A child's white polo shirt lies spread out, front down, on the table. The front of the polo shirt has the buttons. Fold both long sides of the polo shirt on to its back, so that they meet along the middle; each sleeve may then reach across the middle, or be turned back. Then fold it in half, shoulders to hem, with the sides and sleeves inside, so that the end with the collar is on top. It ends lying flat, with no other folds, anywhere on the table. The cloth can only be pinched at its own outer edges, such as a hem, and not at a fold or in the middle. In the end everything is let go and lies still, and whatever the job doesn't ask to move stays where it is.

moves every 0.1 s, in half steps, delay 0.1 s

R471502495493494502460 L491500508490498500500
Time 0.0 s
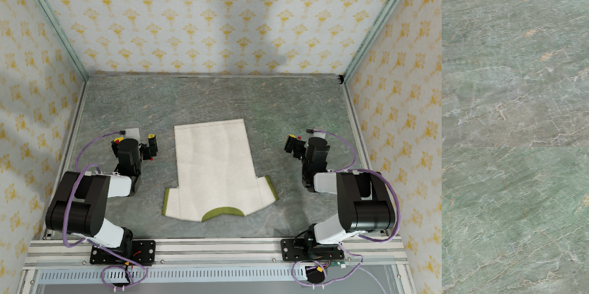C562 R585730381513549586598509480093 L428726378486541590599503514093

R440506488489490504460 L480500515482498501500
R445502489489490504460 L482496516484498500500
R442492486491494505476 L476482517483496499500
R444486483491496505485 L477482510478498498500
R431484480489496504500 L470474512474496497500
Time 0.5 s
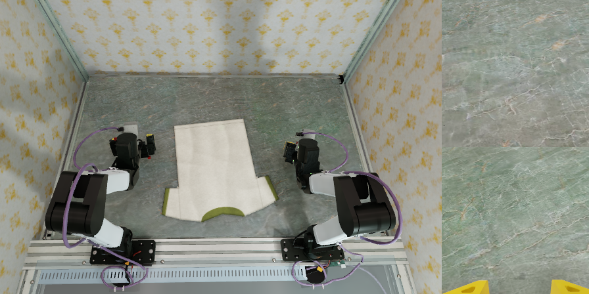C562 R574734376504558582599508489031 L424727380483552584598505517093

R425480475487494503500 L468466505474496497500
R431480470487496503500 L469470493471498495500
R438480465486496502500 L470474483468498495500
R441482458486498499500 L470472473467498494500
R445480453484496497500 L472464467468498492500
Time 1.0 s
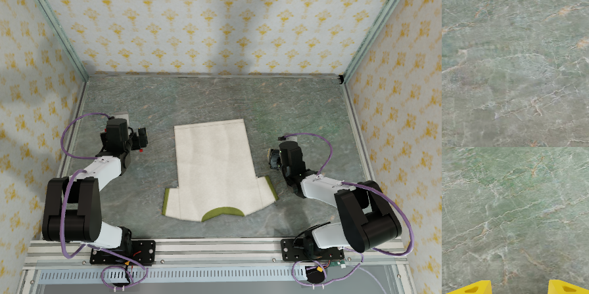C562 R558733369494565576600509500031 L418723381481563575598506520093

R448478450485498496500 L475460461468498492500
R456476444487498494500 L476456453469498491500
R459476439486498492500 L479454447468496489500
R466476440488498490500 L482454442469496488500
R484476459492502491500 L489462453476498491500
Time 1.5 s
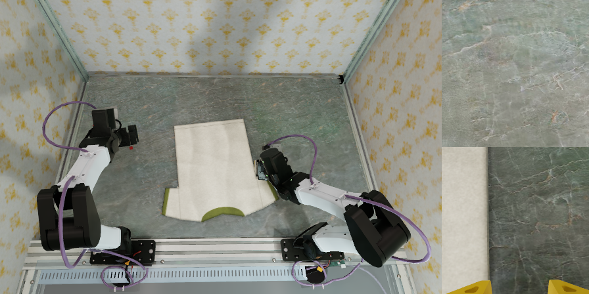C562 R545732357488573567599507510031 L412716376482577562597505522093

R495476465495504491500 L496476463485500493500
R501476470496504492500 L501486473491502495500
R495472471501502493500 L501486483
R496470476502502494500 L499480492
R498470483502504494500 L498476496
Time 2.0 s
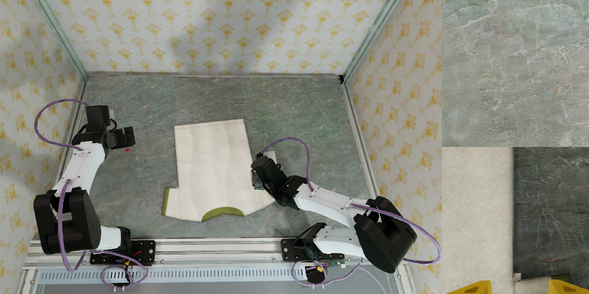C562 R541731348488578562599503516031 L412715371484583554597504522093

R499472489503506497500 L497476497
R501470493503506497500 L497476500
R501470493504506498500 L500482503
R499470494505504497500 L500490503
R498470493505504497500
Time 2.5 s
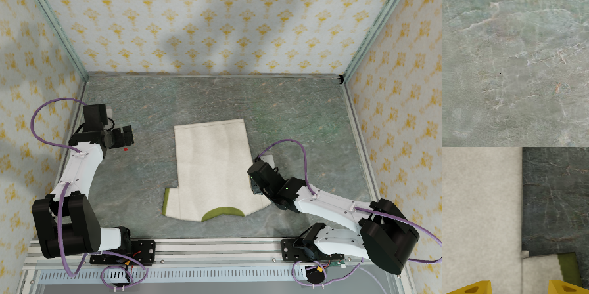C562 R540731344489579560598500518031 L412712371485582555597503522093

R500472500504506498500
R503472505506508499500
R505472509507508501500
R504472511507508501500
R504472511507508501500
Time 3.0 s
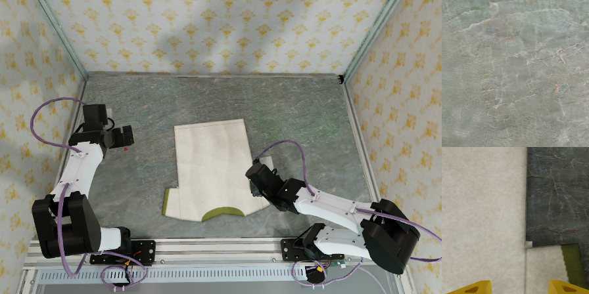C562 R539730342489580559598499519031 L412712371485582555597503522093

R504474511507508501500
R502476510507506501500
R501486506506504499500
R502494501
hold
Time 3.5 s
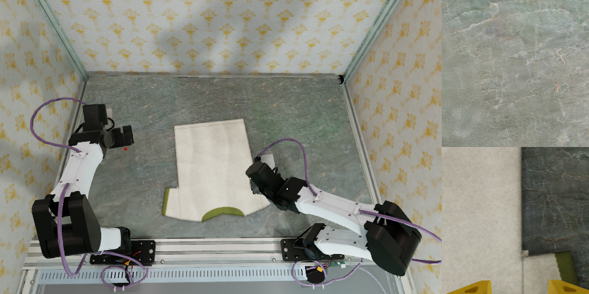C562 R540727344491578562599499516031 L412712371485582555597503522093

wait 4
R498502506
R496506512
R494506513
R491510518
R490510522
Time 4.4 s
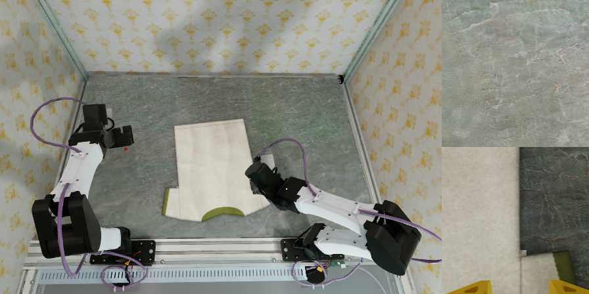C562 R540727344492578562599498515031 L412712371485582555597503522093

R490510525
R487508526
R484508526502496504500
R483508525502494504500
R483510525501494506500
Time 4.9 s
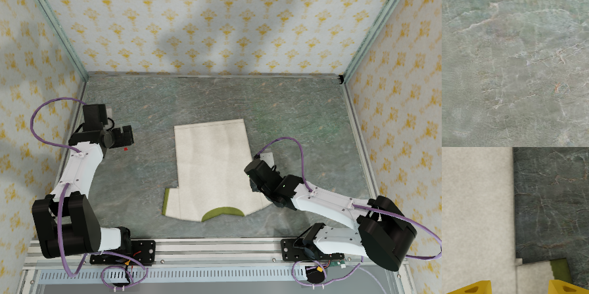C562 R540729346494579562599497513031 L412712371485582555597503522093

R481510526501494506500
R481512523501494506500
R478512524501492506500
R481512523501492506500
R481512523501492506500
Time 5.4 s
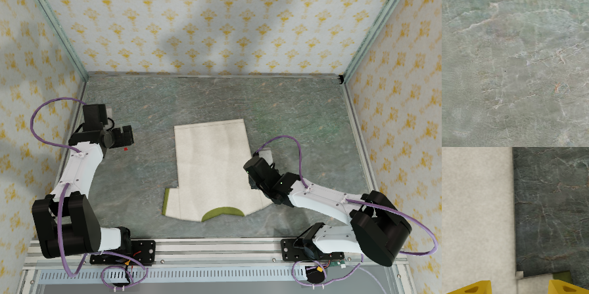C562 R540731349495579562599497513031 L412712371485582555597503522093

R481514523501492506500
R480514522501492506500
R481514521501494506500
R481514521501494506500
R482516522502494507500
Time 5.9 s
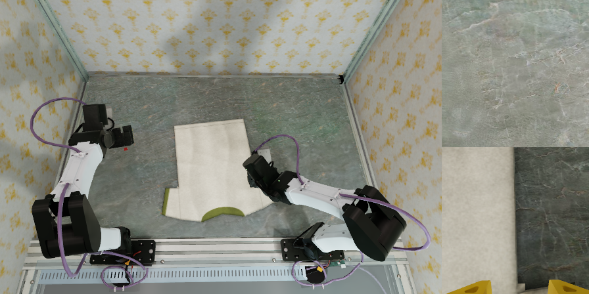C562 R539733351495579561599497513031 L412712371485582555597503522093

R482516522502494507500
R484518520501492506500
R485522516501492506500
R486522514499492504500
R487524513499492504500
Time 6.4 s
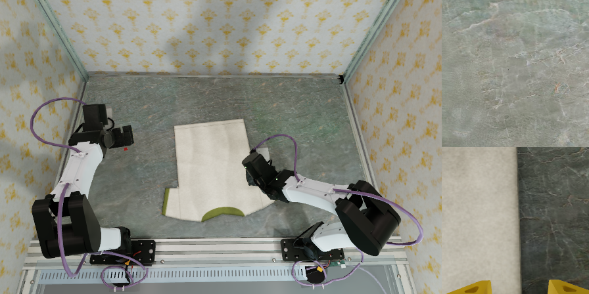C562 R538735353494578562599497513031 L412712371485582555597503522093

R490528510499494504500
R491528508499494504500
R492530507500494503500
R495534503499494502500
R497536500499494502500
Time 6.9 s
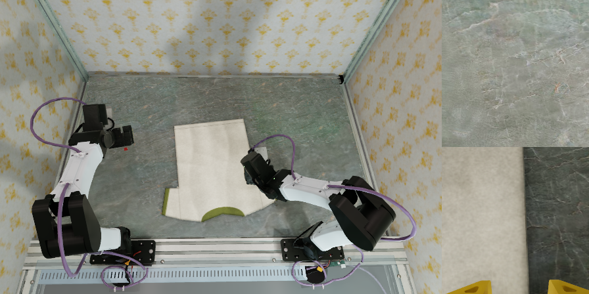C562 R537737355493577563599499513031 L412712371485582555597503522093

R501538498497494500500
R504540495497494500500
R504540495497494500500
R505542494496494499500
R504542495496494499500
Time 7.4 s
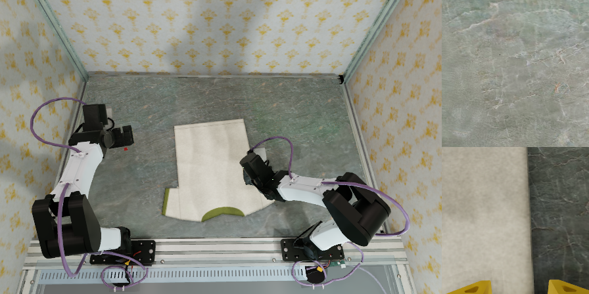C562 R536739356493577563599499513031 L412712371485582555597503522093

R504540495497494500500
R505542494497494500500
R505542494497494500500
R505540494497494500500
R505540494497494500500
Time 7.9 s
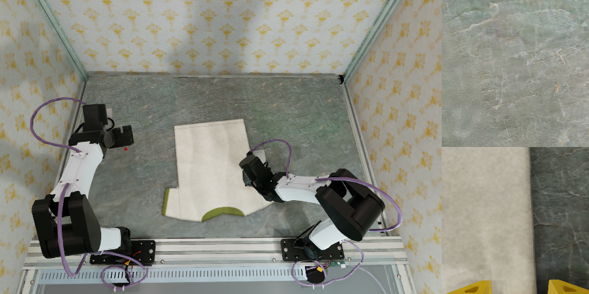C562 R536743356493577563599499513031 L412712371485582555597503522093

R505540494497494500500
R505538494496494499500
R505540494496494499500
R500500500500500500500
R500500500
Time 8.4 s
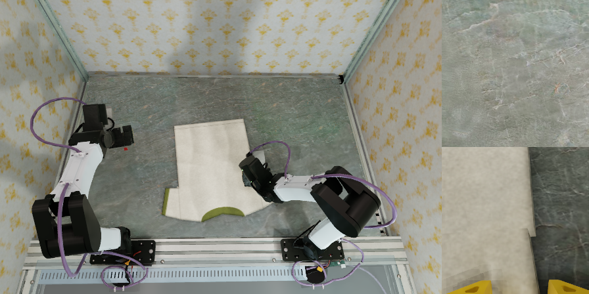C562 R536744356492576564599499513030 L412712371485582555597503522093

R501500498
hold
R504502498
hold
hold
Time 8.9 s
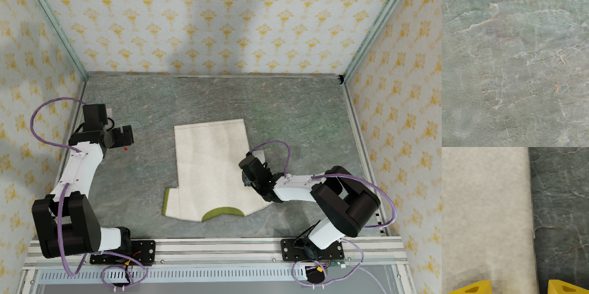C562 R536744357493577564599499513030 L412712371485582555597503522093

hold
hold
R503502497500500500470
R501502498500500500470
R501502498500500500489
R501502498500500500490
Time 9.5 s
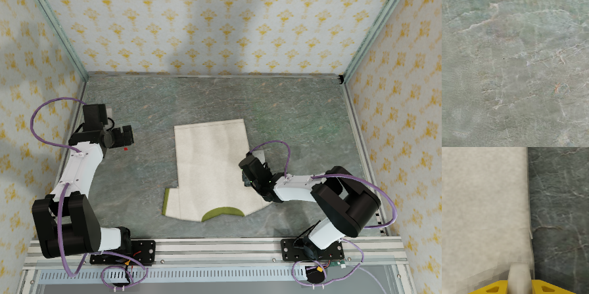C562 R536744357493577564599499513012 L412712371485582555597503522093

R501502498500500500490
R501502498500500500490
R500478497498498499490
R498454496500498497490
R490420497500498490490
R480396499500498484490
R468400495499498469490
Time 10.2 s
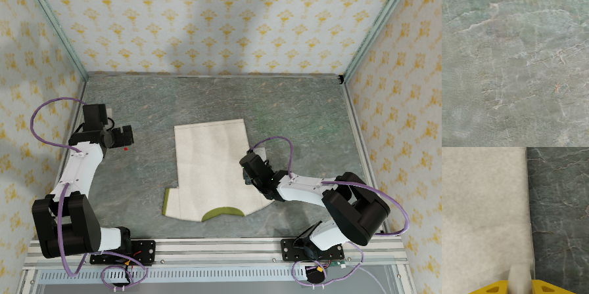C562 R535736357493576565599498513012 L412712371485582555597503522093

R469418485498500455490
R471452479498504445490
R476480478497508436490
R478502480498510432490
R474504481503508433490
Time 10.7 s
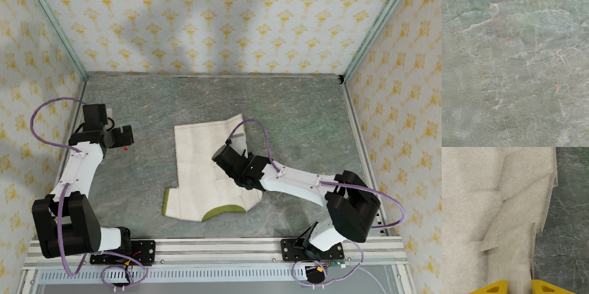C562 R521719356505574567596478517011 L412712371485582555597503522093

R464502484506508435490
R459502485507508437490
R454510484509508438490
R455516482508506439490
R477516484507506447490
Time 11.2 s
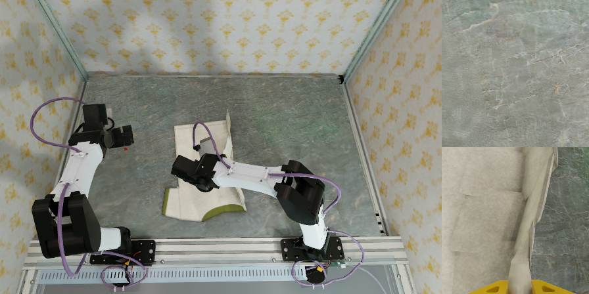C562 R504719354526568569586451516011 L412712371485582555597503522093

R490532487506504451490
R502544488507504457490
R499554492506502461490
R515554494504502467490
R528544497503500474490
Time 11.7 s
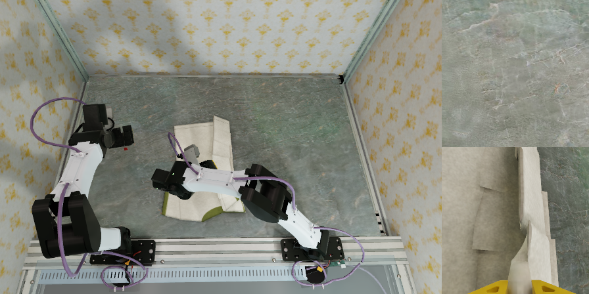C562 R497727352540560569575435513011 L412712371485582555597503522093

R536534500504500480490
R537534502504500483490
R527530504504500488490
R521522506506498492490
R519518508506498492490
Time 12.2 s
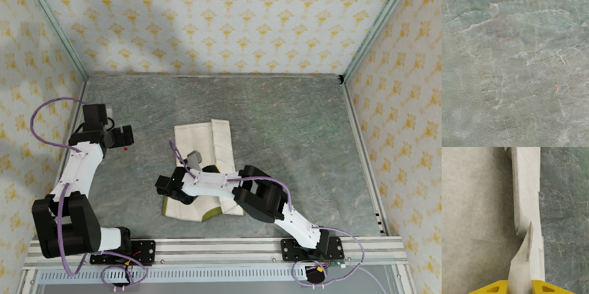C562 R501732351543558569571431513011 L412712371485582555597503522093

R521516509506498492490
R521512509505500494490
R520506511505500494490
R517500511503500493520
R514494508503498493520
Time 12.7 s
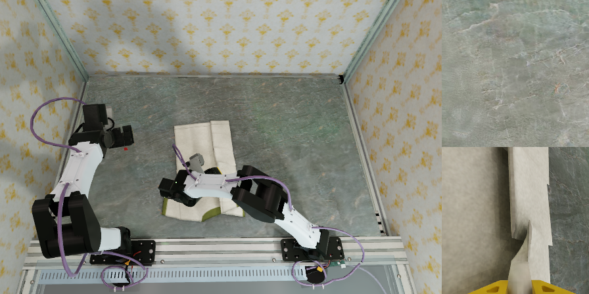C562 R503736351544558569571431513013 L412712371485582555597503522093

R514494508503498493516
R514494508503498493500
R514492508503498493500
R512492507503498493500
R506492505
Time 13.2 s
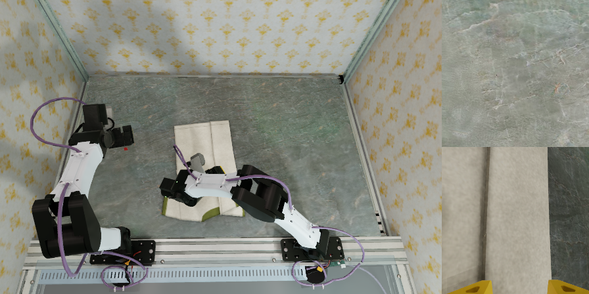C562 R504736351544557570570430512030 L412712371485582555597503522093

R503494503
R503496500
hold
hold
hold
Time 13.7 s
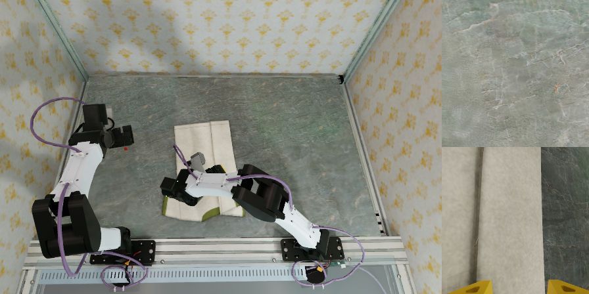C562 R504735352544555571570429512030 L412712371485582555597503522093

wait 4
R485482477496502502500
R470462458494504508500
R450458447485510521500
R436470439478516534500
R440496444471518539500
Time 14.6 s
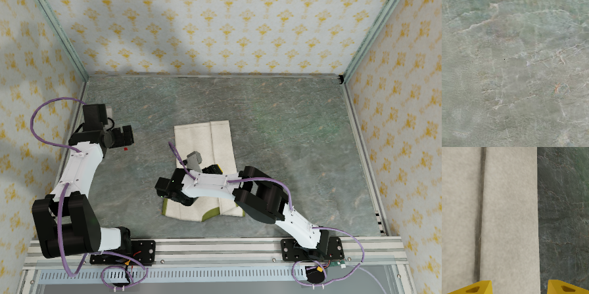C562 R499729349542558570573433512030 L412712371485582555597503522093

R448514453466520539500
R447528460463520540500
R438530465462518544500
R425530468462514547500
R419532473463514550500
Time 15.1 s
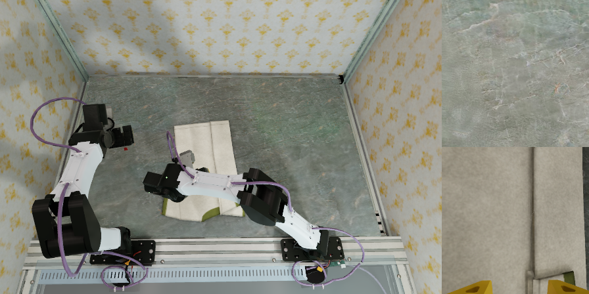C562 R490728343531577556587454515030 L412712371485582555597503522093

R410526481466512552500
R407520484469510552500
R413520484471508546500
R421518483476506540500
R429516484478504534500
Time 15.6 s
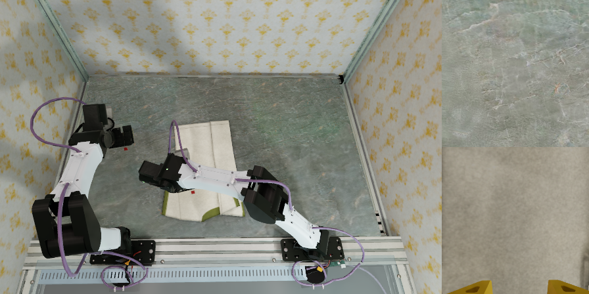C562 R480728340515590541596477516030 L412712371485582555597503522093

R434516486482504529500
R439514489483504527500
R443516490484504526500
R445518492486504524500
R445516492486504524500
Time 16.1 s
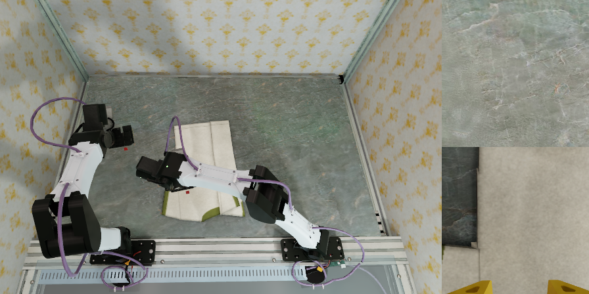C562 R475727338506594534598487518030 L412712371485582555597503522093

R444514493488504524500
R450516495489504520500
R456518498491506518500
R458520497492506517500
R463524498493506515500
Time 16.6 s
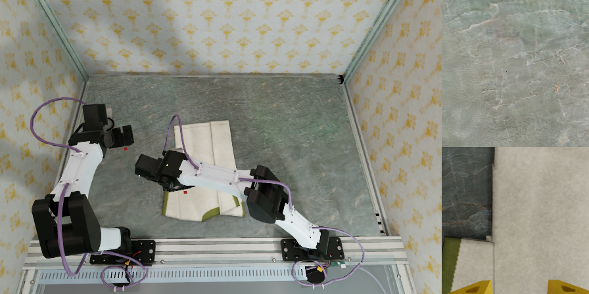C562 R473726337502595532598492518030 L412712371485582555597503522093

R463524498493504512500
R467522499494504511500
R477520500495502506500
R491514498
R497504500
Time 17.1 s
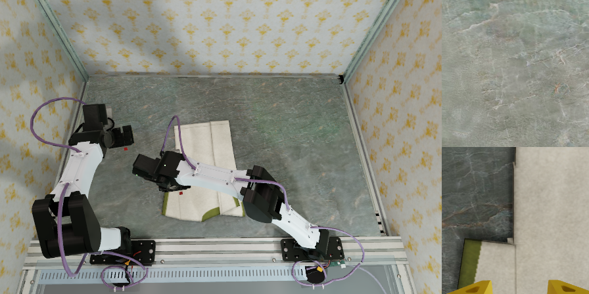C562 R469728337498596529599498516030 L412712371485582555597503522093

hold
hold
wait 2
R502518522
R502536542
R503548554
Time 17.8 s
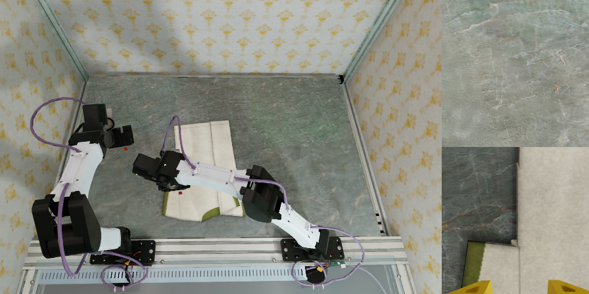C562 R468729338497596528599499515030 L412712371485582555597503522093

R503550551
R498536532501494498500
R494530511500492500500
R494530498500490500500
R498534493500490497500
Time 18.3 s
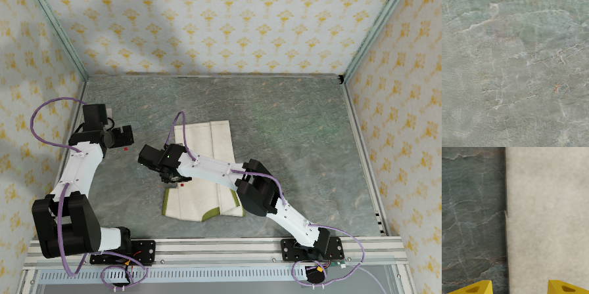C562 R468736347497596529599500512030 L412712371485582555597503522093

R505538491499492494500
R503534493498492496500
R503536493498492496500
R505538491499492494500
R505538491498492493500
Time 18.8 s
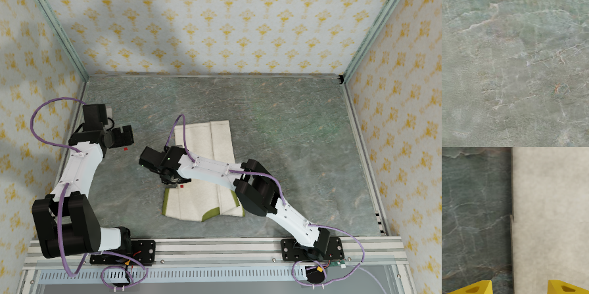C562 R468739347495595529599501512030 L412712371485582555597503522093

R506532492498492493500
R508528491498492493500
R508522491498494493500
R508518491498494493500
R508518491498494493500
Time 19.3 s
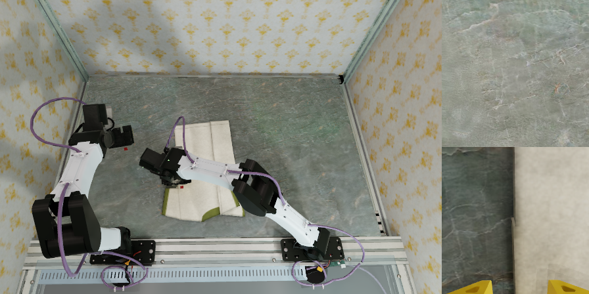C562 R467742347495595529599501513030 L412712371485582555597503522093

R508518491498494493500
R508516491499494494500
R506512492498494496500
R504506495
hold
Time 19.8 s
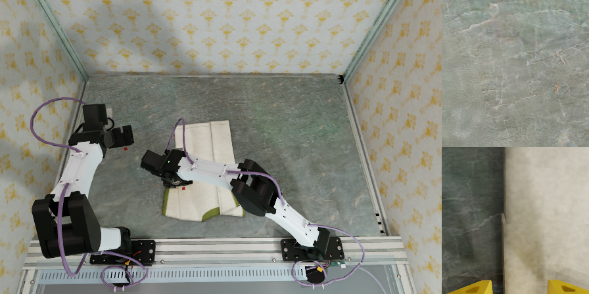C562 R469744347497596528599498515030 L412712371485582555597503522093

R498498499
R497496500
hold
hold
hold
R500498500502502501470
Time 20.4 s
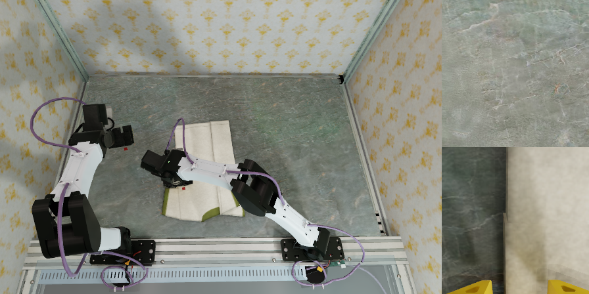C562 R469744346497596528599498516030 L412712371485582555597503522093

R500496500502502501470
R500496500500502500488
R502496501500502500490
R502496501500502500490
R500496500500500500490
R500474500
R503450500500500503490
R507414503500500513490
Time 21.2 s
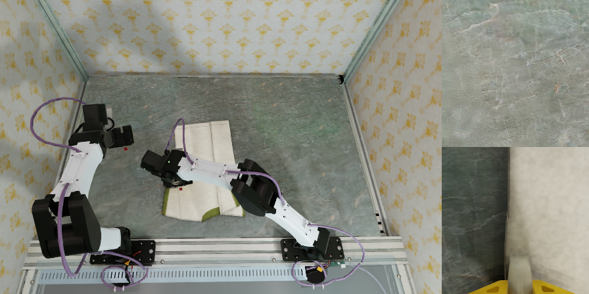C562 R469744347497596528599499516011 L412712371485582555597503522093

R517382504498500519490
R533362504496500533490
R548360508496500543490
R557390512495500550490
R545418518496498556490
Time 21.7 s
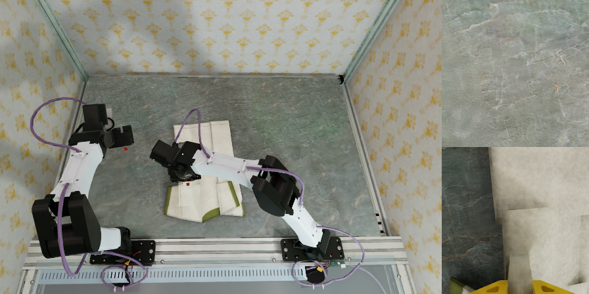C562 R476729346487596525599510514011 L412712371485582555597503522093

R536444519498496560490
R531452519498494563490
R532454521501494565490
R532448524503492569490
R537450524506492569490
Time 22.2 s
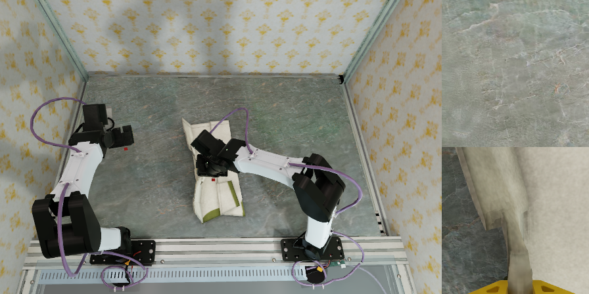C562 R493727347464591519593536507011 L412712371485582555597503522093

R538454526509490566490
R519452521512490556490
R506472518512488548490
R497488516513488544490
R502500514514488540490
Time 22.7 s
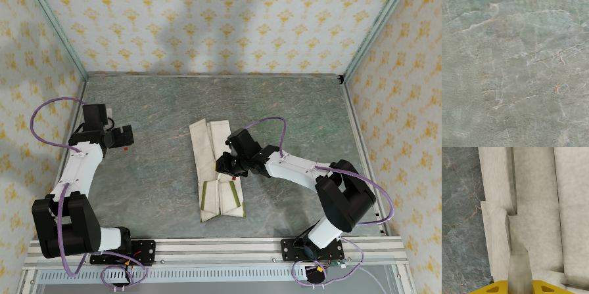C562 R505730349442580517581558502011 L412712371485582555597503522093

R486496514515490533490
R463488514517490527490
R453486514516490521490
R458496510513492516490
R463500504510494513490
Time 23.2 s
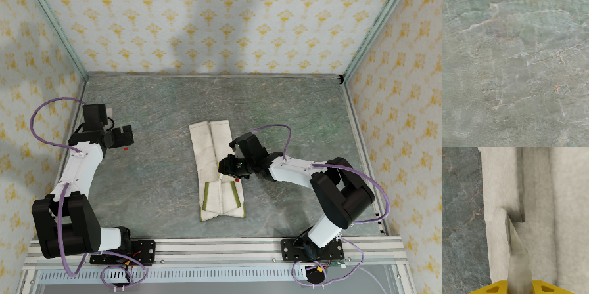C562 R505735351434573518575566505011 L412712371485582555597503522093

R468498502508494512490
R470498502507496511490
R473500501507498511490
R473502501505498509490
R478498502505498509490
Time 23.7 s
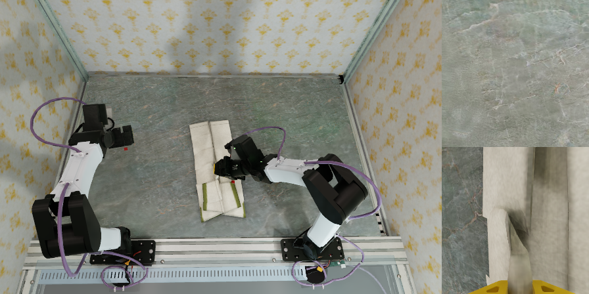C562 R502737350432571517573568508011 L412712371485582555597503522093

R482494506505500509520
R485488506507500508520
R485488506507500508516
R486488504505500507500
R486490504505500507500
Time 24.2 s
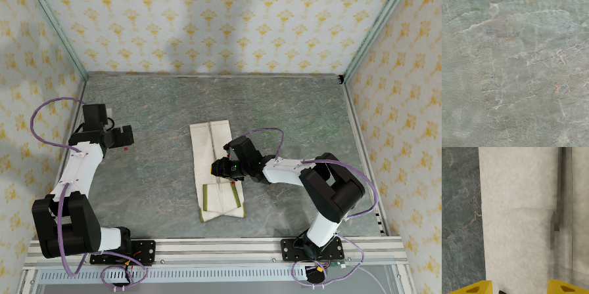C562 R501738350432571518573568508030 L412712371485582555597503522093

R489490504505500507500
R493494502
hold
hold
hold
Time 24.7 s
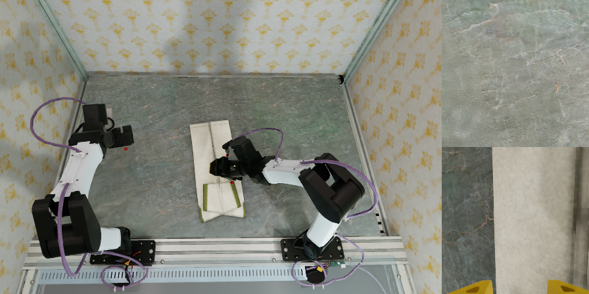C562 R499737351430568519571570510030 L412712371485582555597503522093

hold
hold
hold
R520478501 L526506503500510500460
R538458500500502497500 L551510507498522499460
R561442508503506493500 L572514507498532499460
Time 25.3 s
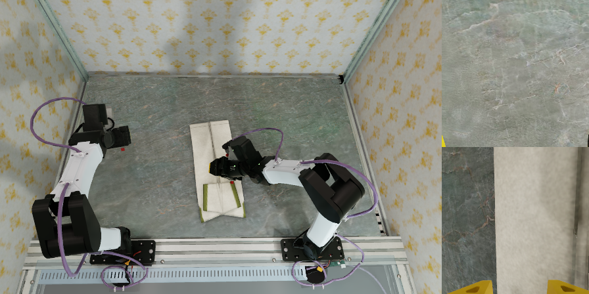C562 R499736351430568519571570510030 L412712371485582555598503521064

R577430516506508489500 L589518507498540499470
R579440520508508486500 L586522505498538499479
R585458525508510481500 L585526499497538497494
R586466531509512476500 L586530495497538497500
R584464537510514475500 L584528491497538497500
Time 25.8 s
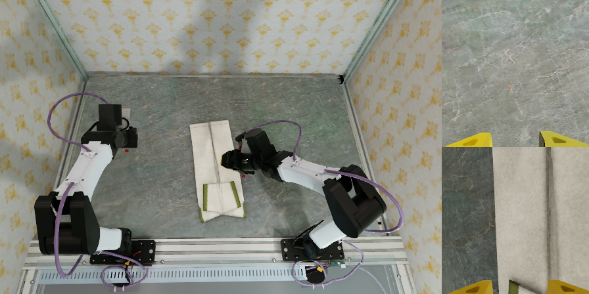C562 R511727355434570527574567507030 L426713373497582557600503500025

R584456545513514474500 L587528488497540497500
R585450548516514474500 L588528486497540497500
R586452546514514473500 L584528485497538497500
R591454540513514472500 L585528481497540497500
R592454536512514469500 L586526477498540499500
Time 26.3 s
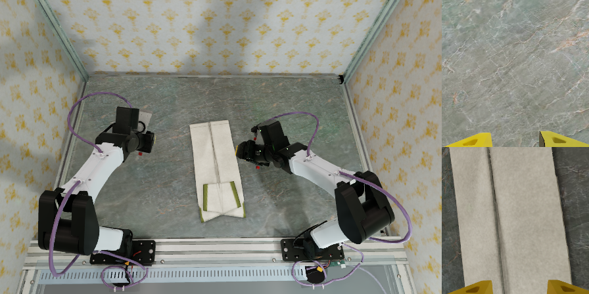C562 R525723363447576537582557501030 L441716372511582556597502478025

R591454530511514470500 L583526474500538497500
R596448521511514470500 L584526470500540497500
R600444513509514469500 L582526468498540496500
R598444509508512471500 L579522469498538496500
R570452502506506477500 L584524463498542496500
